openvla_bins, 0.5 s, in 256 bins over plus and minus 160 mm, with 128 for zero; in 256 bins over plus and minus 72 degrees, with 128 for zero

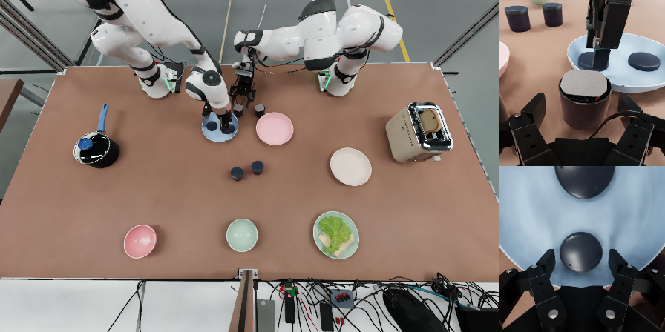R -111 -211 1048, 8 33 94, 15 -94 32, 73. L -54 -335 1074, -24 97 2, -97 -24 7, 78. Camera 940, -1 -33 -94

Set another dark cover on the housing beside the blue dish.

128 130 134 128 128 128 210 126 141 129 128 128 128 226
